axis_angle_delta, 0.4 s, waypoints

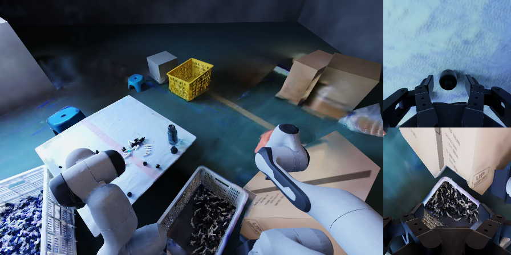R 326 -299 311, 0 -3 -100, -100 -5 0, 85. L 324 684 27, -1 0 -100, -34 -94 0, 50. Camera -89 80 1114, 67 -1 -74, -2 -100 -1

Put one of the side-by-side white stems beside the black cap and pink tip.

right gripper: 8.5
left position: 2.2 -1.9 4.4; rotation: 0.06 -0.04 -1.00 3.6; gripper: 4.9
